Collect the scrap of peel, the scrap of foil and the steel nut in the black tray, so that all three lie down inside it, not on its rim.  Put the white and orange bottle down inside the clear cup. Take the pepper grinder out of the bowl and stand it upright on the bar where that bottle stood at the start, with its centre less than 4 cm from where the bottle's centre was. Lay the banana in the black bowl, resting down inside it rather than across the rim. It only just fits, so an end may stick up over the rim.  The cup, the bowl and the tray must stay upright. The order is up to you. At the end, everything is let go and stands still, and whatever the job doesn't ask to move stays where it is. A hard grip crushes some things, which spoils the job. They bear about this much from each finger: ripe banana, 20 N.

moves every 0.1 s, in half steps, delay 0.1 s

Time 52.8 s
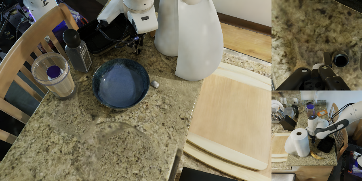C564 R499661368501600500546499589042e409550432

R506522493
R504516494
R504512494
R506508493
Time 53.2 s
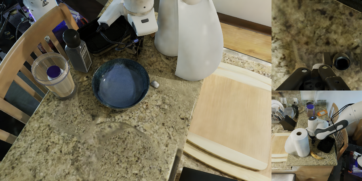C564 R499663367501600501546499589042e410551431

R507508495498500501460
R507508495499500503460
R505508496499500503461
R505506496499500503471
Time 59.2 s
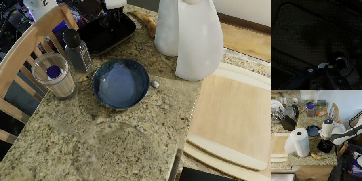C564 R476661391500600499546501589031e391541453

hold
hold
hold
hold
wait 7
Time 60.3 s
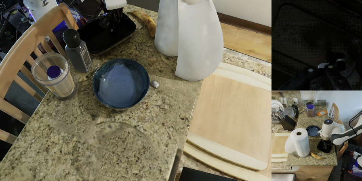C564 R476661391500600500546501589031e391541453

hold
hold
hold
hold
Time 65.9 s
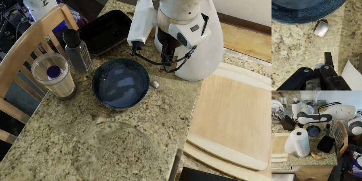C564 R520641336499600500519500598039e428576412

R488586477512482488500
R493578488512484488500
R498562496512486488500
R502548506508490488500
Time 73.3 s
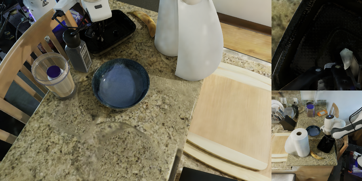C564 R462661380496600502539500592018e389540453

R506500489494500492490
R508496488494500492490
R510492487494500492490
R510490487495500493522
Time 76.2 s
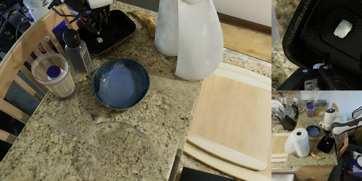C564 R468646376502600498538501592041e387540456

R567482459504504505509
R574494454504504505509
R586496447502504504506
R592498440
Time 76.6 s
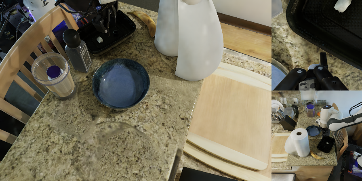C564 R477641372503600499537500593050e390541451

R593502438495498493500
R595506437491490482500
R595510437489486472500
R596512439488480466500
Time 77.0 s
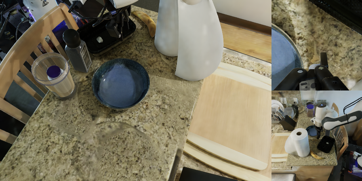C564 R488639365509600497534500594049e395543444

R595512441489478463500
R594512439489478463500
R591514438491478463500
R591516438491478463500
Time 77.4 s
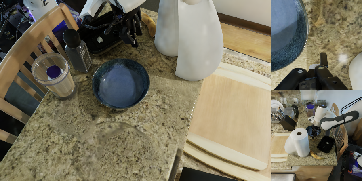C564 R501639359529596493524500597049e398544441

R571516451495484472500
R565516454496484476500
R562514457497486477500
R563510459497486477500
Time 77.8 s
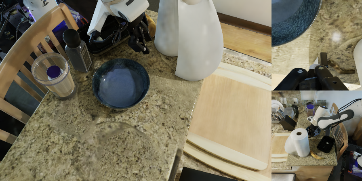C564 R509640353543590493515500599049e400546436

R556512462496490480500
R551512466498492484500
R546514470498492486500
R543512473499494487500
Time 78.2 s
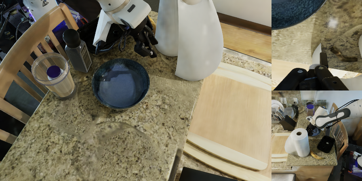C564 R514640350552585495510500599049e402547432

R541512472498494490500
R539512473498494490500
R537514474498496490500
R535514475501496491500
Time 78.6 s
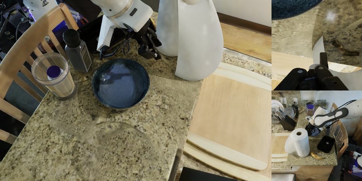C564 R518640348556583496507500600049e403549430

R530514479500498494500
R525514481
R522512485
R520512485
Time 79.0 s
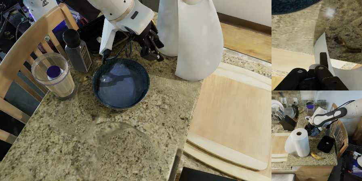C564 R519640347558582496506500600049e404550428

R518512486
R518512486
R516512487
R511510491
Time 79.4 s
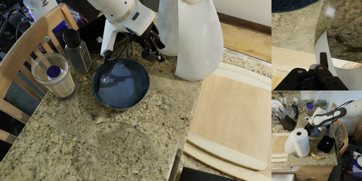C564 R520641346558581496506501600049e405550427

R507504495
hold
R501496502
R500496504
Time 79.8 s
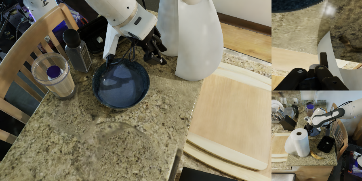C564 R522642345559581496506500600049e406551426

R498498505
R497498503
R495500504
R495500504
R495500504
R495500504
R495500504
R495500504494492500460
R495500504487482501460
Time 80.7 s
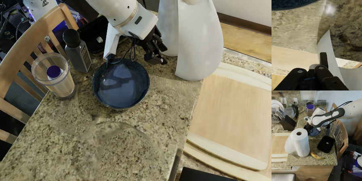C564 R522642345559581496505501600048e406551426

R495500504483476501460
R495502504480472499464
R494502502478472500474
R494504500478472498484
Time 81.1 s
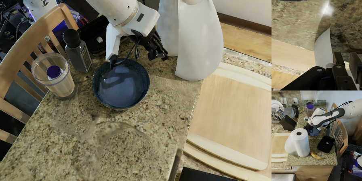C564 R522642345559580497494509599011e406551426

R494504500478472498494
R494506500478470498500
R494506500477470497500
R496508500475470497500
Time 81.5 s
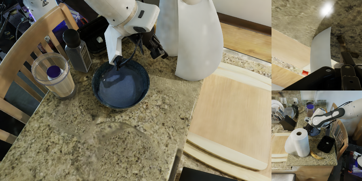C564 R522642346560580497479520596000e405551425

R497508499475472497500
R497510499475472497500
R500510500474472495500
R499512498474470495500
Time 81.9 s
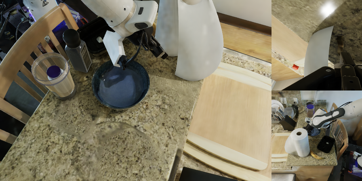C564 R523643346562578496466532589000e404551425

R501514497474470495500
R501516497472470496500
R506516498472470494500
R506518498472470494500
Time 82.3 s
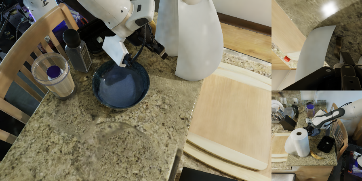C564 R523644346565576495454544577000e404551424

R508518499470470495500
R507520497470470495500
R510520498467468494500
R512520497467468494500
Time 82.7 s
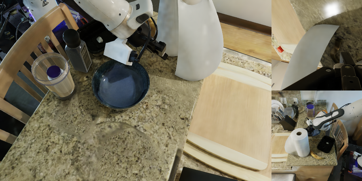C564 R523646347567574494444556562000e403552423

R513522499465468493500
R514522498465470493500
R517522499463470494500
R517522499463470494500
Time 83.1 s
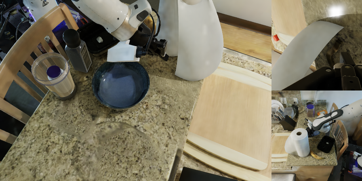C564 R525648347570571491438567541000e402553419

R520524501462468492500e455546413
R522524500460468493500e444560396
R523524497460470493500
R524522495466474490500
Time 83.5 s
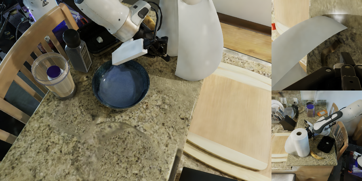C564 R527651349572568488434573516000e399557412

R525516498472478490500e469560424
R524512501475480491500
R522508502476482490500
R520508502479486491500
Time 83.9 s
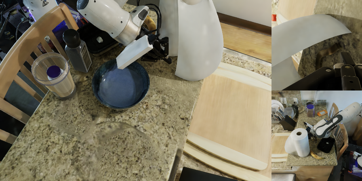C564 R529655349575564486435576497000e395564402

R520506502479486491500
R516502502484488494500
R511500500490492496500
R508496499494494496500
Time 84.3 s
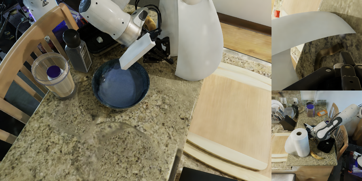C564 R531657349577562485437576487000e394568398

R506494498495496498500
R506494498497496497500
R506494498
R505496496
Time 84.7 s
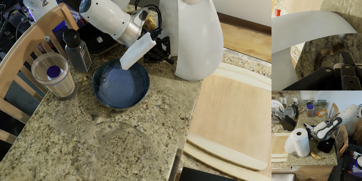C564 R532656350578561485437576485000e394569398

R503498497
R503498497
R503498497
R504498498
